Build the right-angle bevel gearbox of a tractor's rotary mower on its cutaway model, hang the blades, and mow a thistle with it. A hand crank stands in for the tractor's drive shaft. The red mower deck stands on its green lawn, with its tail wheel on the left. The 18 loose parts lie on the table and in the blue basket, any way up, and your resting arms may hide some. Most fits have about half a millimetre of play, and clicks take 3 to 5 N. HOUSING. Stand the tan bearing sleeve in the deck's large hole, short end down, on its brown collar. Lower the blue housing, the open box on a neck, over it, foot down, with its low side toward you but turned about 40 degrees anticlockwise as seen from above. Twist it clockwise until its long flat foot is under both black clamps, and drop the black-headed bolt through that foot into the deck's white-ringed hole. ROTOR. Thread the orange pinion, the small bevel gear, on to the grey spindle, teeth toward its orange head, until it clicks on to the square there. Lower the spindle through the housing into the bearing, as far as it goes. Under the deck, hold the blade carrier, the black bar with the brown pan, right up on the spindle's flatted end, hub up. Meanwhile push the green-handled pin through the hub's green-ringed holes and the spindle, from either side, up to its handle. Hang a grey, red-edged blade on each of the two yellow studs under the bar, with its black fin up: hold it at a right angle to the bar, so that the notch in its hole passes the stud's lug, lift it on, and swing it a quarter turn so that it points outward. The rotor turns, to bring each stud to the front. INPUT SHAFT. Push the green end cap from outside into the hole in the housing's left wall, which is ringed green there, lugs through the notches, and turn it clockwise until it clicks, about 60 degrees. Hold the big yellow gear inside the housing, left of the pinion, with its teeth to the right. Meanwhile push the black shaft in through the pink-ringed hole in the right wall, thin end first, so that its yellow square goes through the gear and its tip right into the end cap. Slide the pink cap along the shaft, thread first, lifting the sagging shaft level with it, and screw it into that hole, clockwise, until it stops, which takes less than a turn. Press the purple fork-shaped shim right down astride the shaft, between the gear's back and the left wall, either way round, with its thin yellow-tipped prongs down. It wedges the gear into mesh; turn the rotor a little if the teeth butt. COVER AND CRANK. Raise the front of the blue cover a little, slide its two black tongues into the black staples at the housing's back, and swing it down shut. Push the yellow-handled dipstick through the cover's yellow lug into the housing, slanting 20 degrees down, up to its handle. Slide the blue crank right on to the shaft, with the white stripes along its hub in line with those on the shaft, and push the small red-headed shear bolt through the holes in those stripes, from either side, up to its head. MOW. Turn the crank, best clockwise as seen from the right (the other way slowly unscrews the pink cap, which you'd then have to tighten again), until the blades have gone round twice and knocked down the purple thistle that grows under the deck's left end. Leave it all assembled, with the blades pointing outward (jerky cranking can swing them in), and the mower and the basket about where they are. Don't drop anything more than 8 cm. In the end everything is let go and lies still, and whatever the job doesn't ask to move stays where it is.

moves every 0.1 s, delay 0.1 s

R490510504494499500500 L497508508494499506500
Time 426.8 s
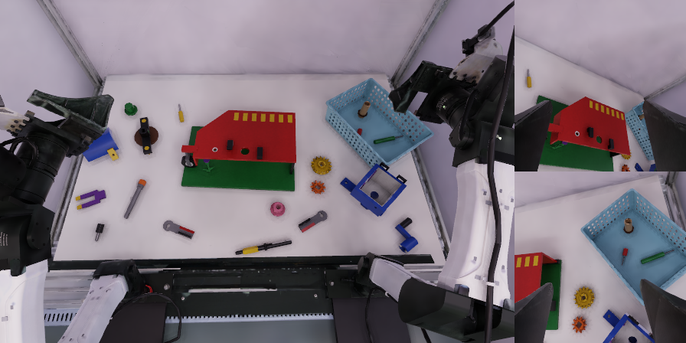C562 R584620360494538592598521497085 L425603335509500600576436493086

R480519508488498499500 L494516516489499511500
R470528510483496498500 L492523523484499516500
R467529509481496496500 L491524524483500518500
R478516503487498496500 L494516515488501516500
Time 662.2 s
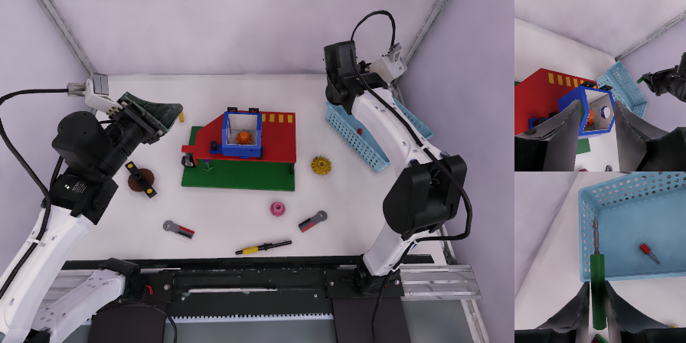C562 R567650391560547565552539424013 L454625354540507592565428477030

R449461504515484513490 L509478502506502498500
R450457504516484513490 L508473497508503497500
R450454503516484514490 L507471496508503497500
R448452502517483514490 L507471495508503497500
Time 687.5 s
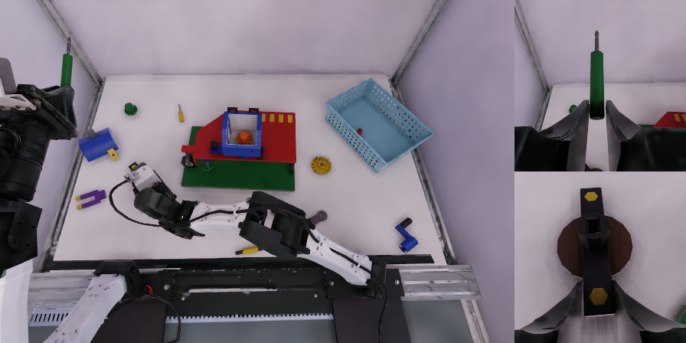C562 R419703340440535572575494566026 L418591336499491600600500501014

R493467503503500508490
R493471502502499507490
R494480501502499506490
R496491502501500504490
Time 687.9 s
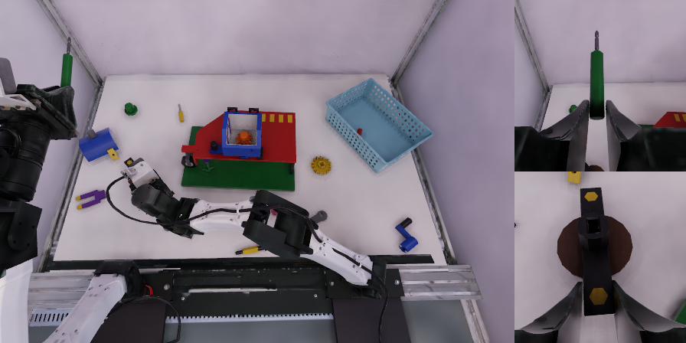C562 R418694340438531572575497566026 L418591336499491600600500501014

R497501500
R499507499
R500508500
R500508500
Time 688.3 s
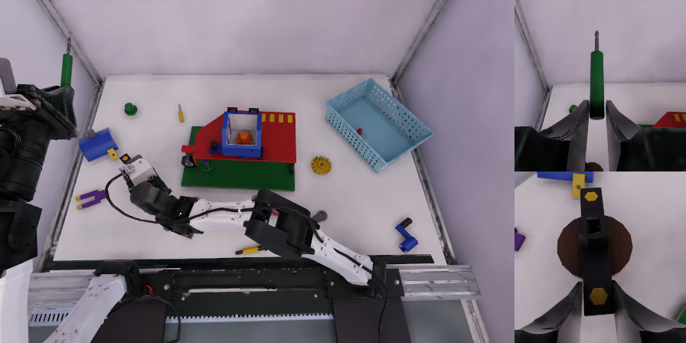C562 R417692340437529572575499566026 L418591336499491600600500501014

R500509500
R500509499
R500509499
R500509500
R501509500
R500508500
R500509499
R501509500
R501508500
R501505500
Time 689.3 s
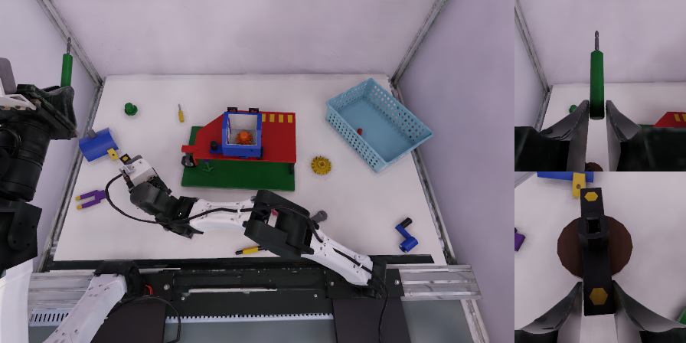C562 R417694340437529572575498566026 L418591336499491600600500501014

R501502499
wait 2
R507502494
R513504488500500501490
R521504484
